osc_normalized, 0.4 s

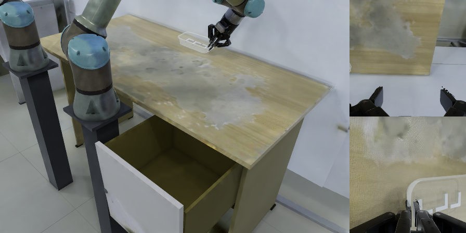R 645 -213 27, -6 51 -86, -10 85 51, 6. L 372 297 423, 49 2 -87, -3 100 0, 88. Camera -457 -972 578, 61 53 -58, 67 -74 3

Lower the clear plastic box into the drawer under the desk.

[-0.058, -0.027, 0.221, -0.013, -0.004, 0.002, 0.86, 0.000, 0.000, 0.000, 0.000, 0.000, 0.000, -1.00]
